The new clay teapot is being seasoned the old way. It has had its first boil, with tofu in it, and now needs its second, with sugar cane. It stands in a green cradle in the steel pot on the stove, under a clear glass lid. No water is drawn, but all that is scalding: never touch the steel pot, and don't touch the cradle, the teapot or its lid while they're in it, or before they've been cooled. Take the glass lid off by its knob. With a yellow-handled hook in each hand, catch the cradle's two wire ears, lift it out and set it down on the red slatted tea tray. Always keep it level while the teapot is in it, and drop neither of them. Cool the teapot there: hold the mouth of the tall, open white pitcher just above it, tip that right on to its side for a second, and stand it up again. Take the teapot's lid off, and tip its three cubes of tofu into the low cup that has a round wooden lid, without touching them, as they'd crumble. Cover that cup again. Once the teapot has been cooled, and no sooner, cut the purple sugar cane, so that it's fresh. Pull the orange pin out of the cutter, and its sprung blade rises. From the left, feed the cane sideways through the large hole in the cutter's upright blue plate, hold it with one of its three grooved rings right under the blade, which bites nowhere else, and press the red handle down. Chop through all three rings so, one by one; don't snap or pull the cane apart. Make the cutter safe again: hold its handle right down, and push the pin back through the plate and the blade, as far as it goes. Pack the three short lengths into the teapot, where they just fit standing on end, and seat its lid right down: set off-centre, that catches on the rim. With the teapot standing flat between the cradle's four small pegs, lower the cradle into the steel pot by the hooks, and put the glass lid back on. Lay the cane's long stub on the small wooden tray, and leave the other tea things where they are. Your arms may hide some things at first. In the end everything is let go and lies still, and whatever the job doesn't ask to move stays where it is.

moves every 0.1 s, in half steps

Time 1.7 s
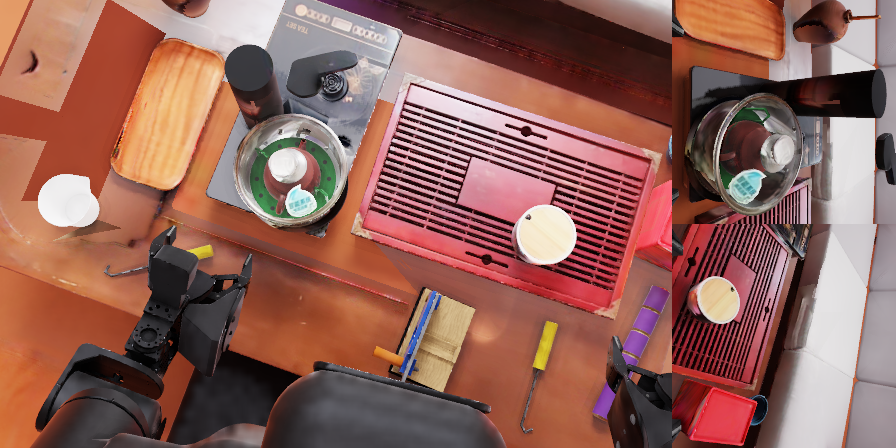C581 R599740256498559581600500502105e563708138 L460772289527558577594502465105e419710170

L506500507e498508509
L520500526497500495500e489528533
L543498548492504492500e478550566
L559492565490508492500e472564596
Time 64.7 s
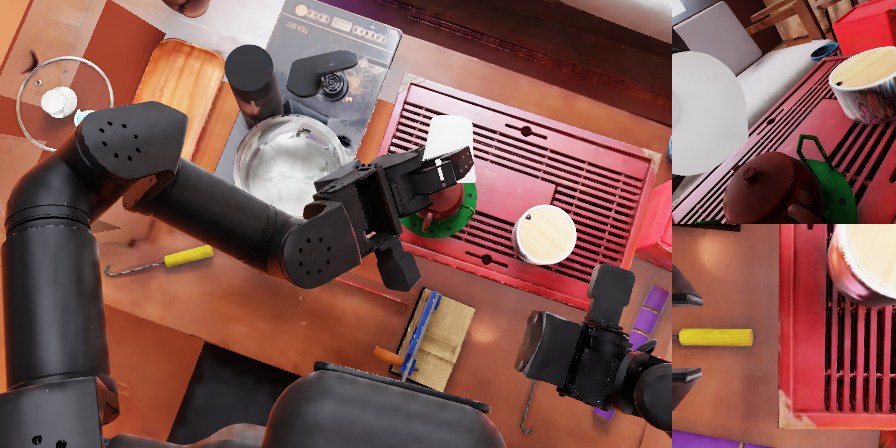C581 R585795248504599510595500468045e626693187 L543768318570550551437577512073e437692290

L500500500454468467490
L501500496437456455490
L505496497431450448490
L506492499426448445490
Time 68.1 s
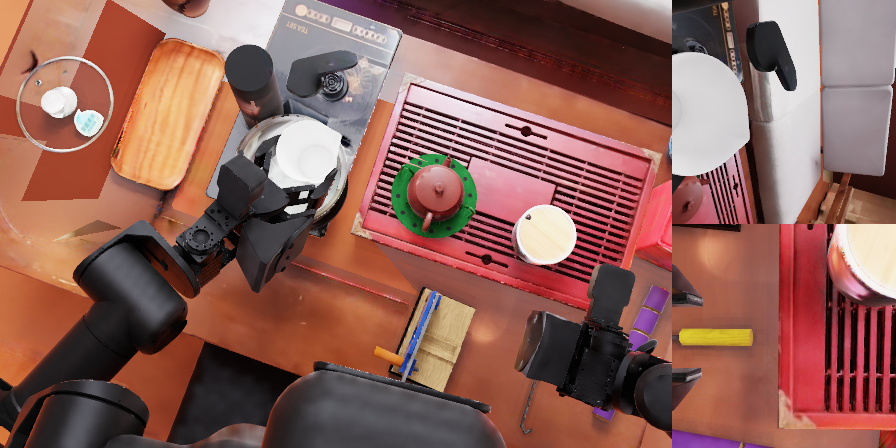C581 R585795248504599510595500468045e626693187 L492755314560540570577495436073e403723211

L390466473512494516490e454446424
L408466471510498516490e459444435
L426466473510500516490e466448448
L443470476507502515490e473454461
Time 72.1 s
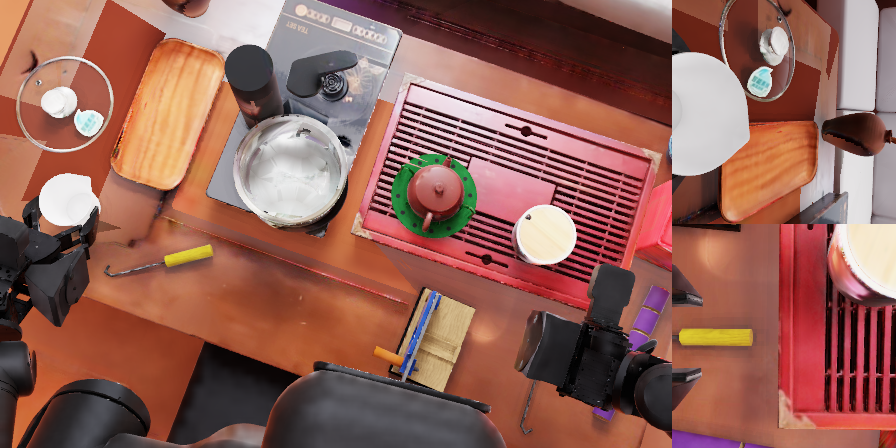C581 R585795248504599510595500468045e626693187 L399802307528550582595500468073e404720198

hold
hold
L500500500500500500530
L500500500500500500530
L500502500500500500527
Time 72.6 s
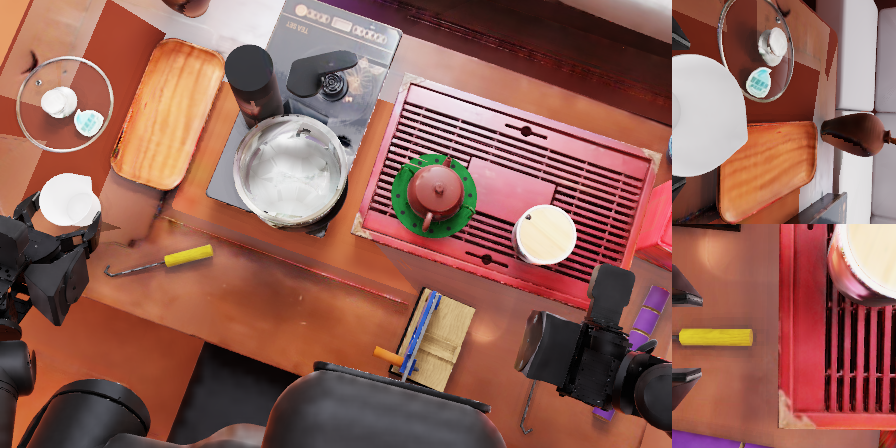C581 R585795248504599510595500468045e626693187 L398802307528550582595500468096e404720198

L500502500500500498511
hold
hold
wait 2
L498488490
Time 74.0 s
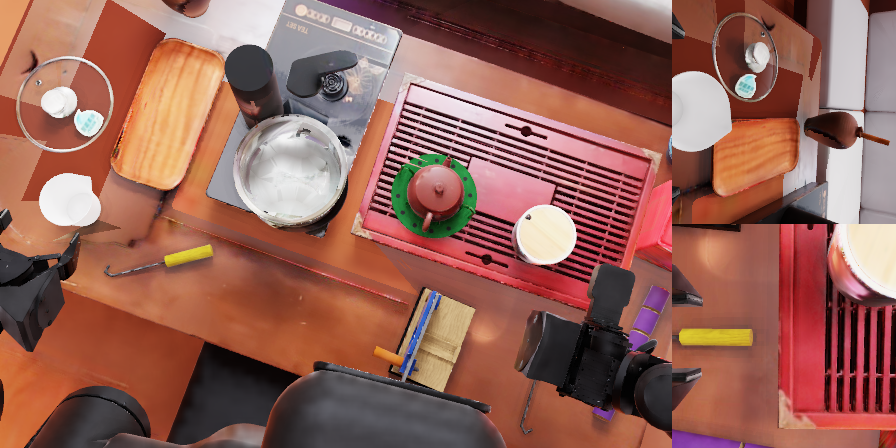C581 R585795248504599510595500468045e626693187 L395785298528549582595499468103e399708185

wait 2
R510506498496500501500e500502500
R536516488490504500500e500500500
R571526480482512500500e500498500
R596528470476518503500e500498502
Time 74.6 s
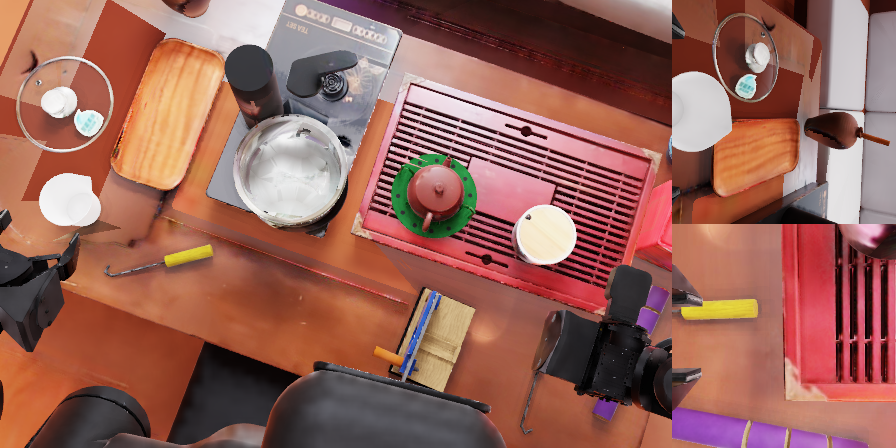C581 R594798244502600499593498464045e626693187 L395785298528549582595499468103e399708185

R605522466475524508500e500498500
R601510465477526509500e500498500
R585500467480526513500e500498500
R562494476487522513500e500500500
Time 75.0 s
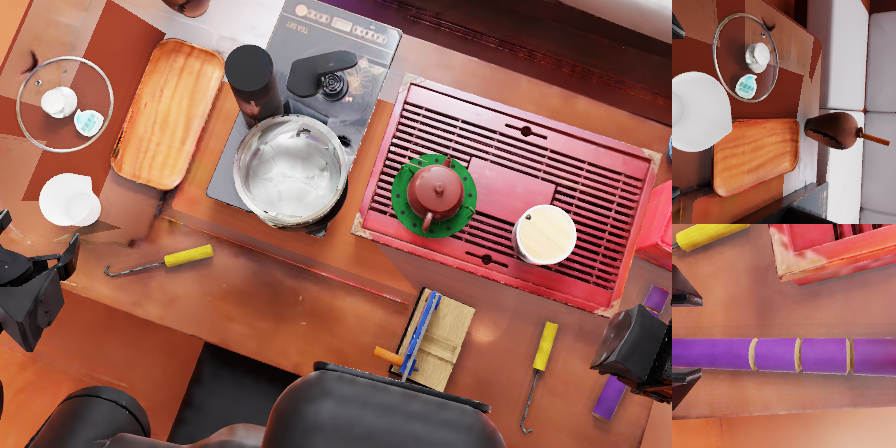C581 R611800237492598484586499450045e626692187 L395785298528549582595499468103e399708185

R538496487493516508500e500500500
R513498495498508502500e500500500
R502500498
hold
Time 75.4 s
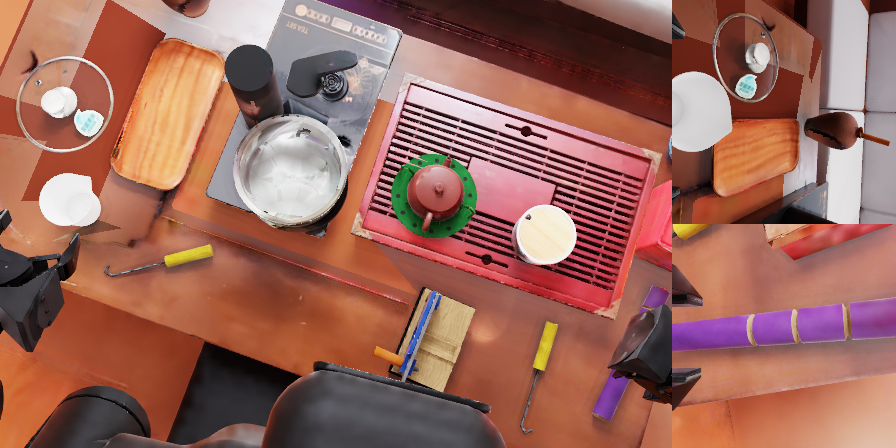C581 R615799236489598483584500445045e626693187 L395785298528549582595499468103e399708185

hold
hold
R504516507500498500500e493518508
R508550519502492500500e477552526
R504574528500486500500e465572545
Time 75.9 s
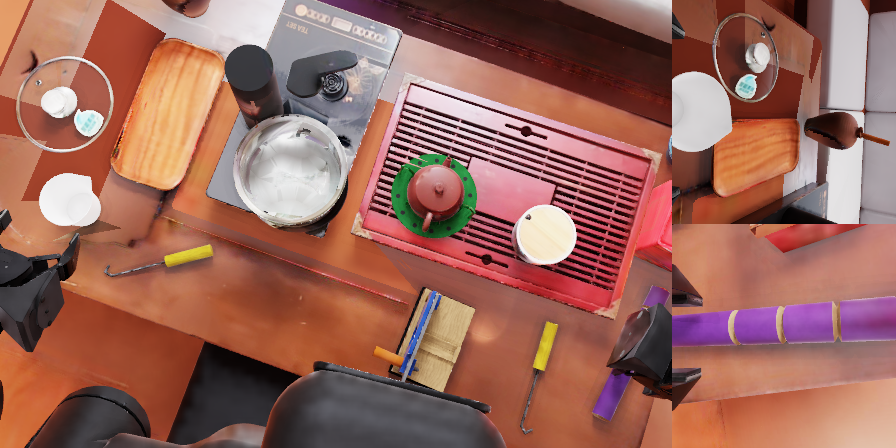C581 R616804237490598483586500448045e624697188 L395785298528549582595499468103e399708185

R495560526498490502500e469560546
R494526520e485528526
R500504510
hold
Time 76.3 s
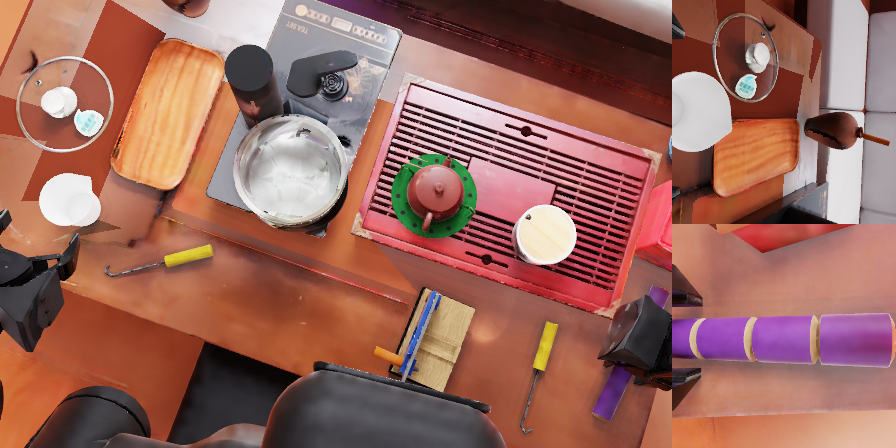C581 R615811240490598482588500452045e621704194 L395785298528549582595499468103e399708185

hold
hold
R500502500500500500460
R500502500500500500460
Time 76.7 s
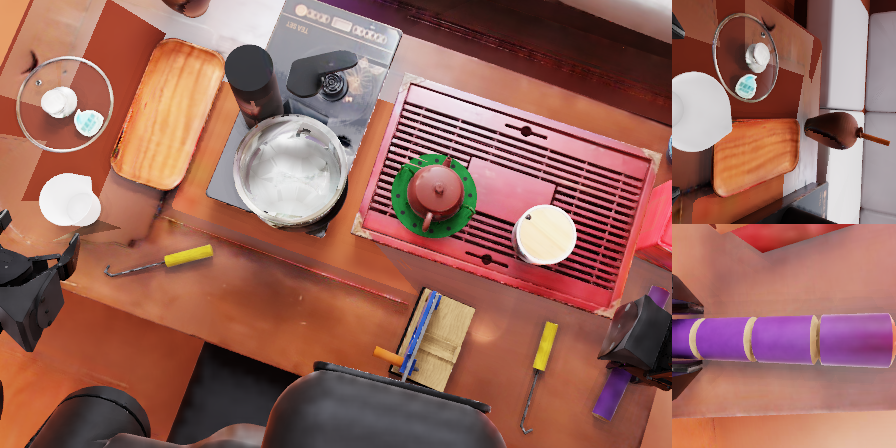C581 R615811240490598482588500452032e621704194 L395785298528549582595499468103e399708185

R500500500500500500467
R500500500500500500472
R500500500500500500472
R500500500500500500472
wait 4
R500498502e502498498
R501490504503498497490e505494493
R500478510507496494490e508486482
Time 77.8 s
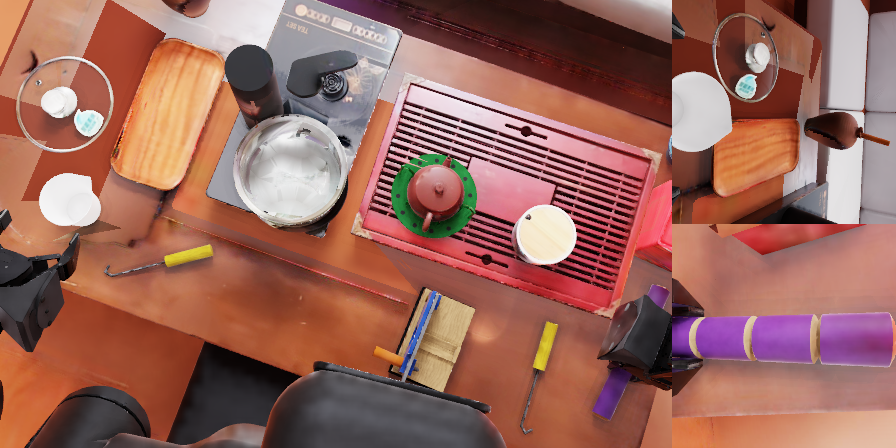C581 R615810241491598483588500453029e621703193 L395785298528549582595499468103e399708185

R497466515508494492490e511478477
R494456518512492491490e514472472
R488446519514490491490e518464469
R480436519514488491490e518458469
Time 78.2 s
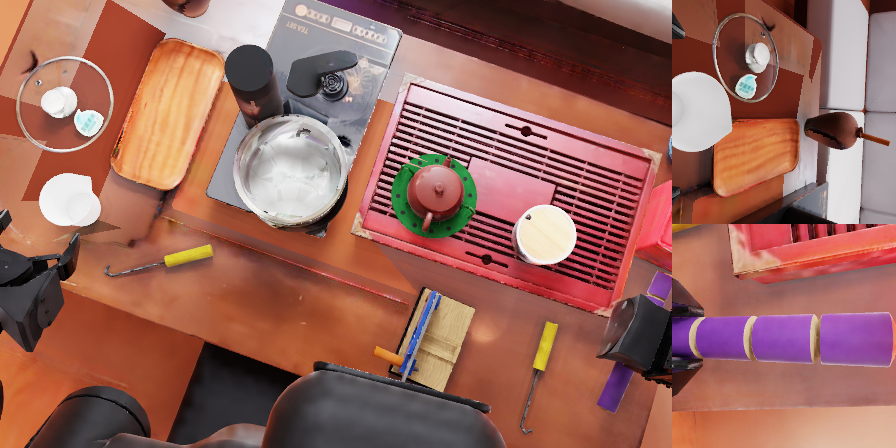C581 R614801245499600491591497458029e624697188 L395785298528549582595499468103e399708185

R467428518514486491490e519454473
R456422514512486491490e519450475
R443420509513484493490e518448482
R433420505511480493490e517448486
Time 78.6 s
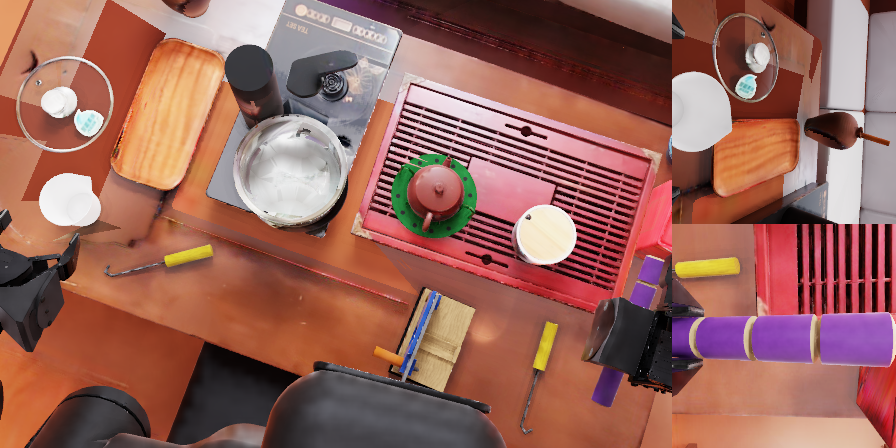C581 R607787248505600500594495465029e627689183 L395785298528549582595499468103e399708185

R425422496509480496490e515450493
R420426491508480498490e514452497
R422434483506482499490e513456501
R428442479504482501490e509462504
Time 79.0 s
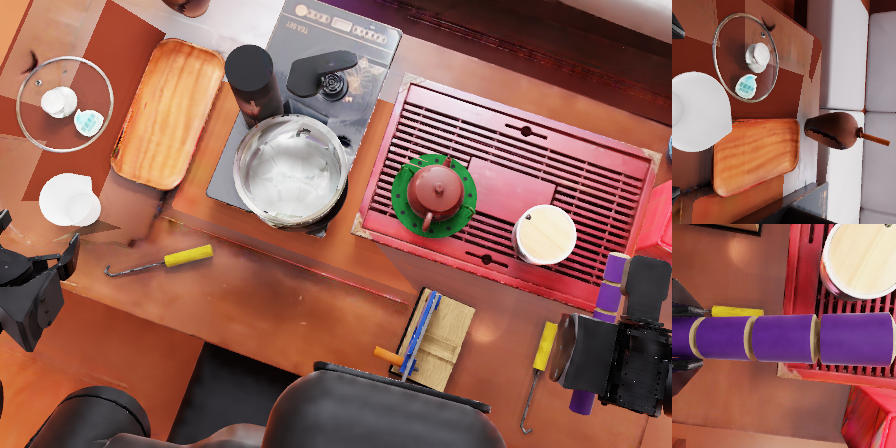C581 R590771246507599507597494478029e630679183 L395785298528549582595499468103e399708185

R438452477502484502490e508470507
R452464480502490500490e506478507
R471478488500494500490e503488505
R487492495e500496502
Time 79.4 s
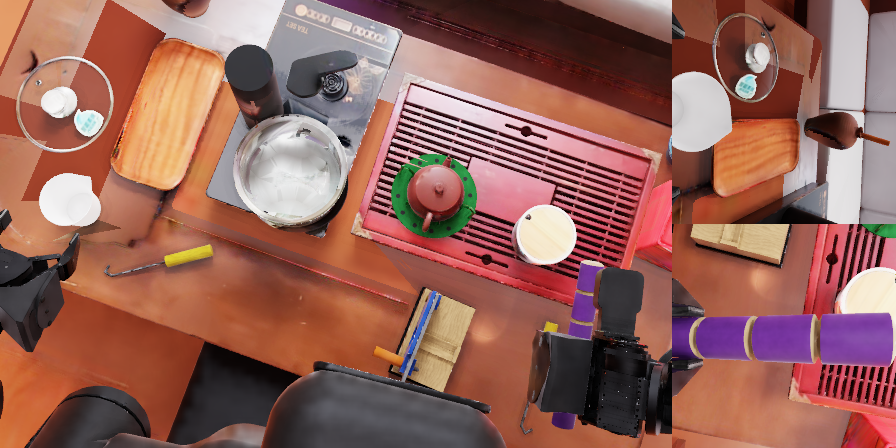C581 R582765243507599508599495484029e631675184 L395785298528549582595499468103e399708185

R496498501
hold
hold
hold
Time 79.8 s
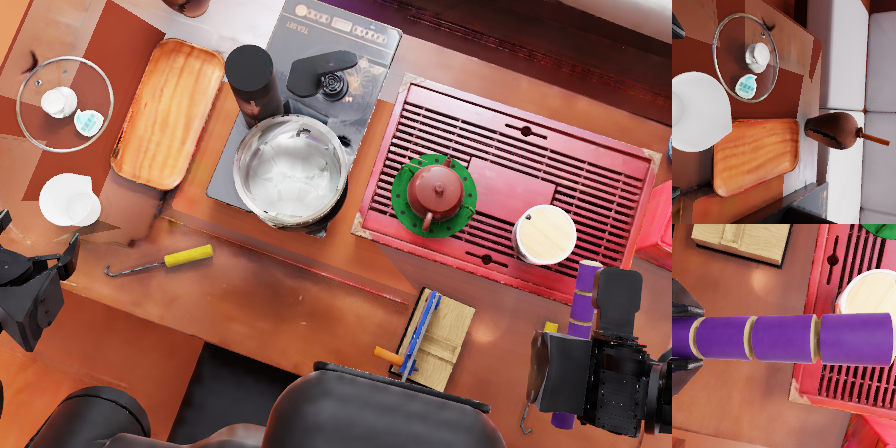C581 R582765243507599508599495484029e631675184 L395785298528549582595499468103e399708185

R498498500500502502490e502494502
R491504504501508506490e500500498
R481510506500516510490e496516493
R470516511500524516490e491530488
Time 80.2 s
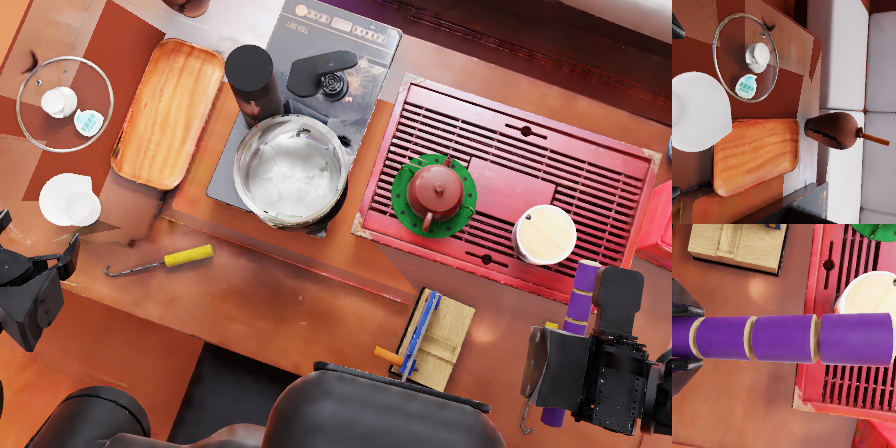C581 R579766244502600508597500477029e631677183 L395785298528549582595499468103e399708185

R461522519501530522490e489540486
R450526525502536526490e483550487
R439528530500540529490e480560492
R424528535497542533490e475568499
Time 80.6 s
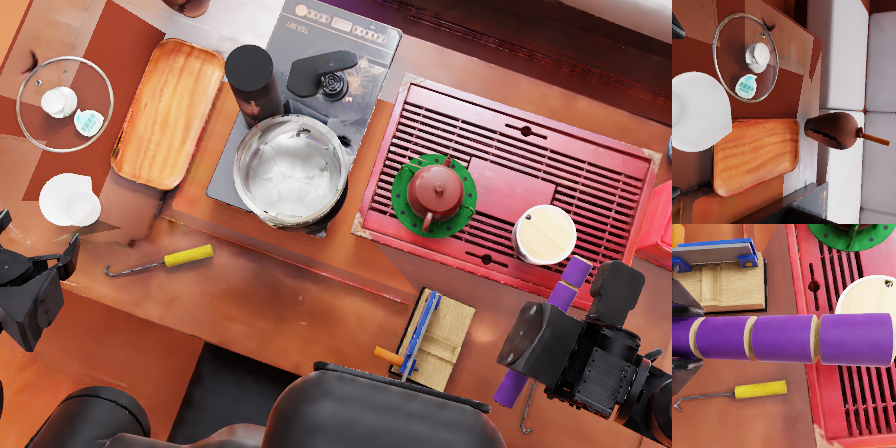C581 R568772249485598509586518452029e627688182 L395785298528549582595499468103e399708185

R413530542496544536490e469574509
R400530547496542536490e466580520
R388528548494538536490e460582531
R377524546489534535490e455580545
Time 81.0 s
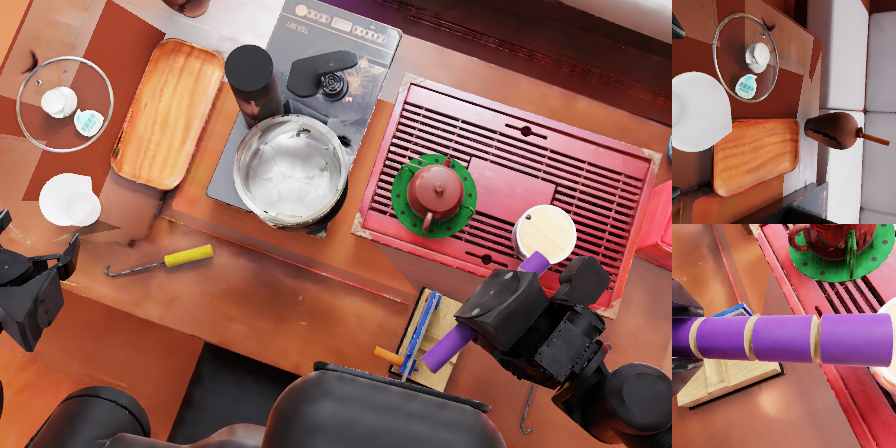C581 R547777258464592513561534429029e619704186 L395785298528549582595499468103e399708185

R368522544487530532490e451578558
R363518537486522528490e448570571
R361516527487516523490e446560580
R364516516485510516490e444550588
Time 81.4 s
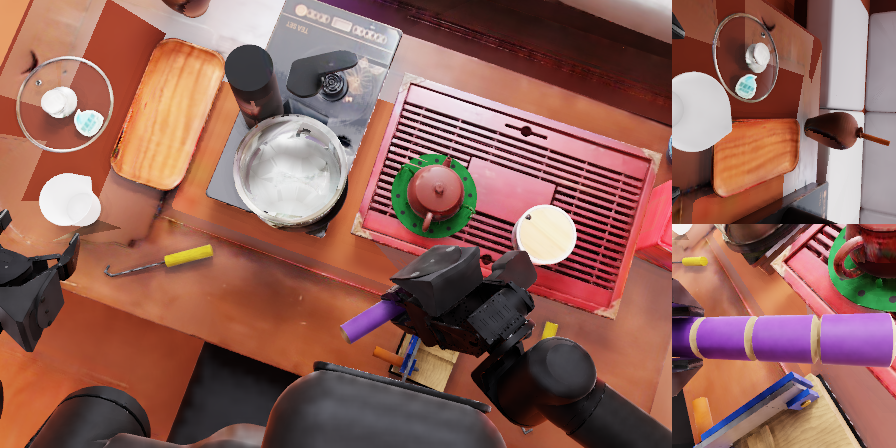C581 R523781264450586511543536417029e610716198 L395785298528549582595499468103e399708185

R372518504486504509490e441540595
R383520498488500503490e442528597
R403524487490496494490e442516597
R422526483493494487490e443504595
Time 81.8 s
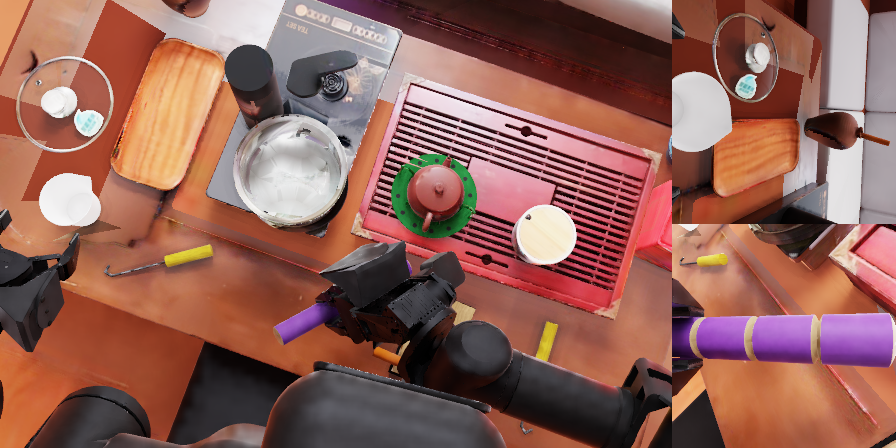C581 R499785263448585503541528413029e598723217 L395785298528549582595499468103e399708185

R445530482496492482490e446496590
R466532485501492479490e451488583
R484534491505492476490e455484574
R497530497505492478490e461482562
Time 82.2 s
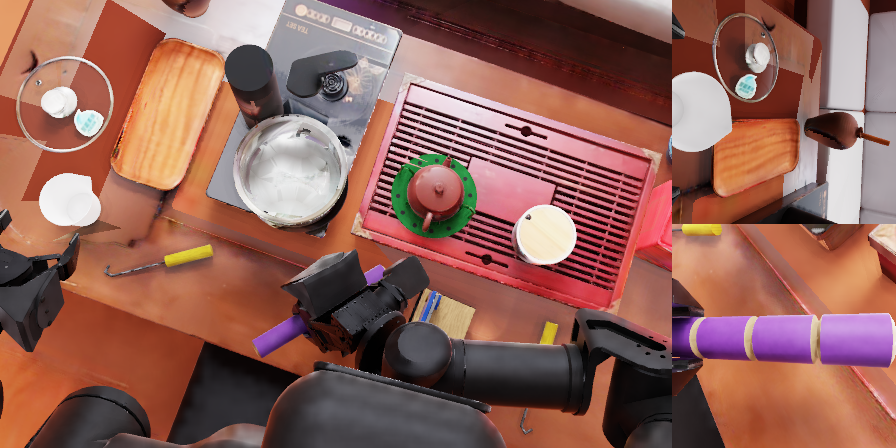C581 R490792259462592500549520415029e587721235 L395785298528549582595499468103e399708185

R507526503506494480490e467480553
R513522505506496482490e472482541
R514516507507498486490e480486529
R510510506504498491490e487492517
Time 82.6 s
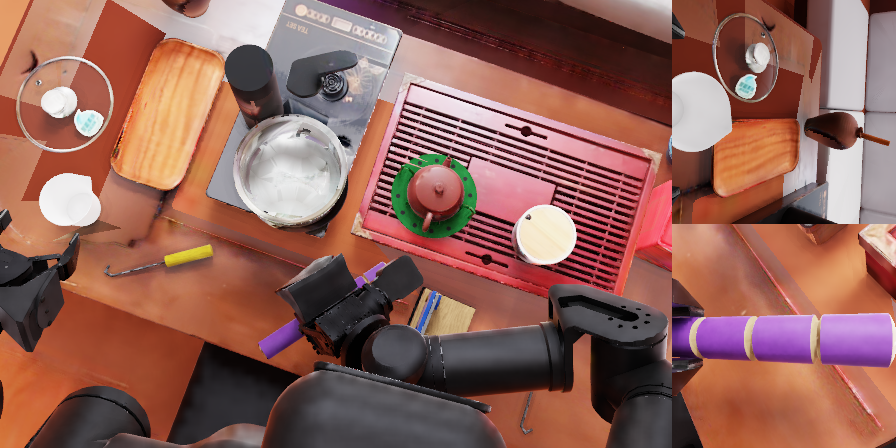C581 R492796259472596502554518417029e583718242 L395785298528549582595499468103e399708185

R503506503e493498506
hold
hold
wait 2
R500516502
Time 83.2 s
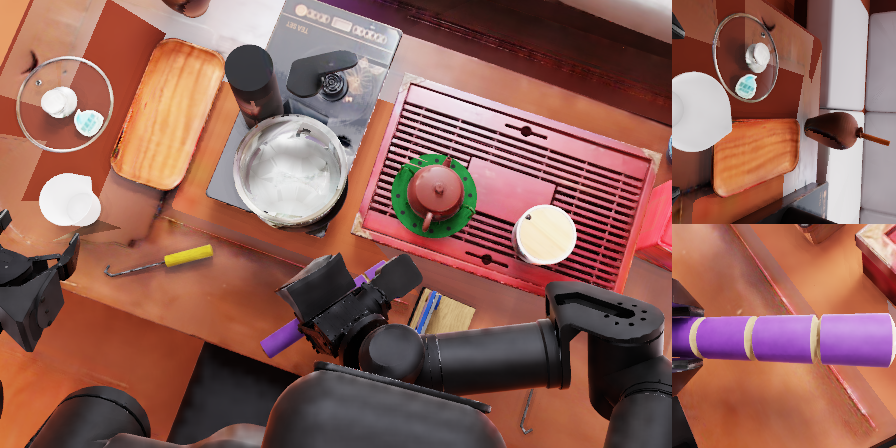C581 R493797260474596503555517418029e582717243 L395785298528549582595499468103e399708185

R500532500
R502542498
R501540496
R501526496
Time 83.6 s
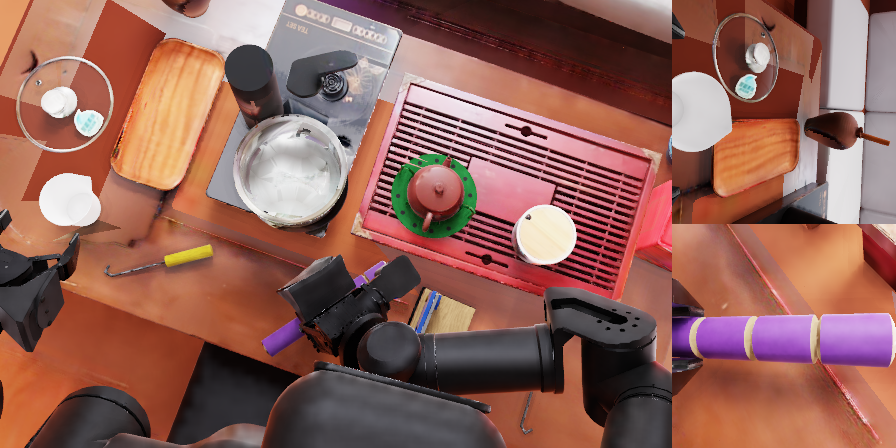C581 R493804260474596503554517418029e580719241 L395785298528549582595499468103e399708185

R500522498
R498522498
R502522498
R502516498e498512484
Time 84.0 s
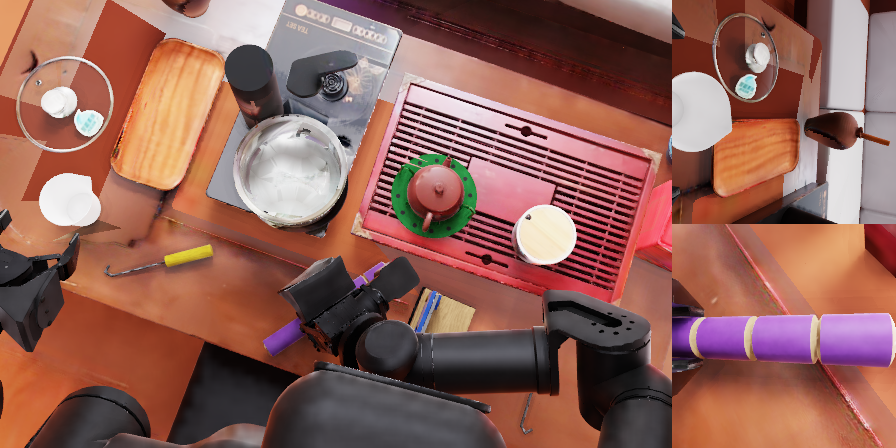C581 R493808260474596503555517418029e580720240 L395785298528549582595499468103e399708185

R499512496e498512484
R500512498
R502512500
R500510502
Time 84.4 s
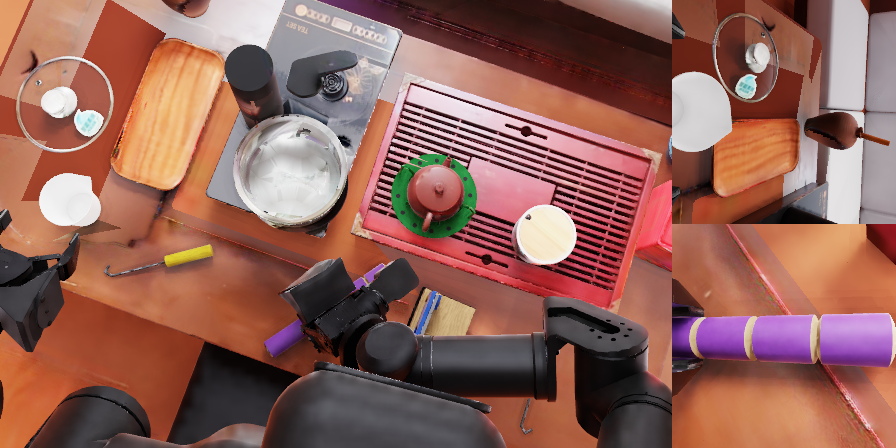C581 R493810260474596503555517418029e579722238 L395785298528549582595499468103e399708185

R498510500
R498508498
hold
hold
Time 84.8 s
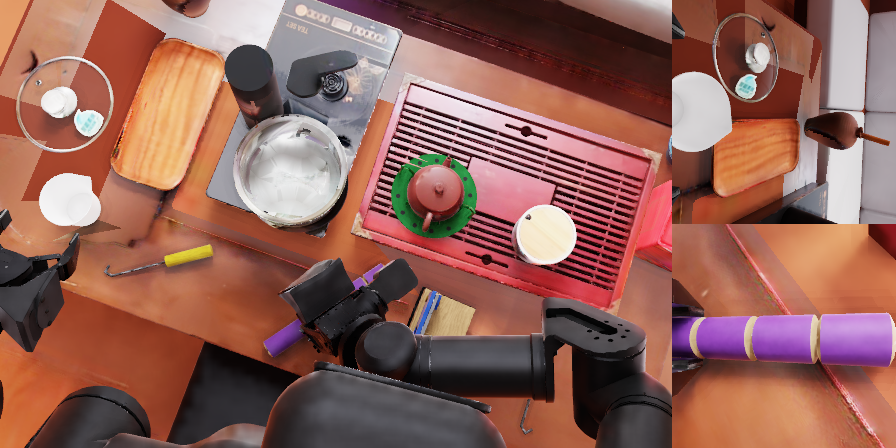C581 R493811260474596503555517418029e579722238 L395785298528549582595499468103e399708185

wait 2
R500500500500502500518
R502500500500500500518
R502500500500500500515
R500500500500500500505
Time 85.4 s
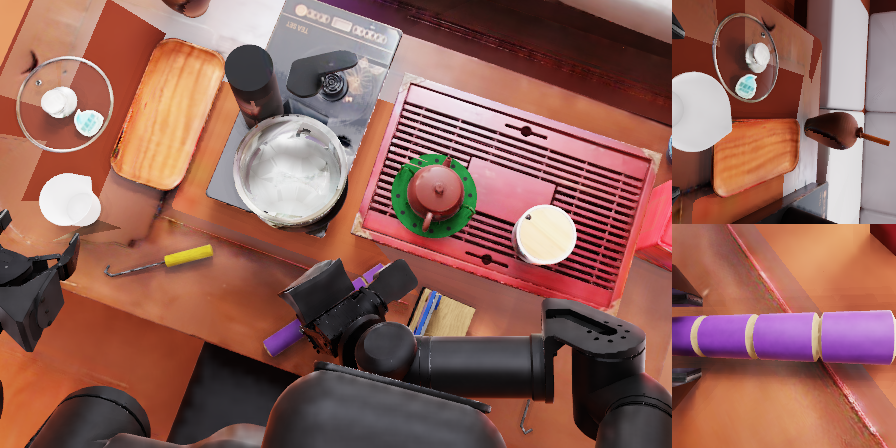C581 R493811260473596503554517418046e579722238 L395785298528549582595499468103e399708185

hold
hold
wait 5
R500500500500500500540
R500500500500500500540
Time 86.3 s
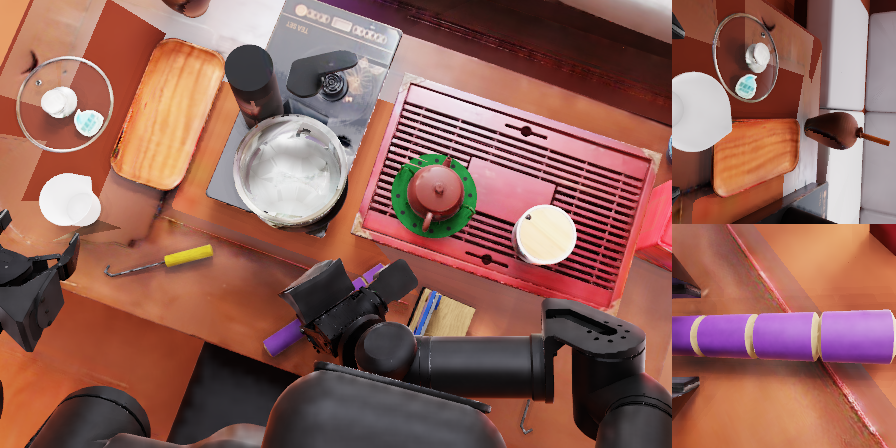C581 R493811260473596503554517418068e579722238 L395785298528549582595499468103e399708185

R500500500500500500540
R500500500500500500526
R500500500500500500515
R500500500500500500506
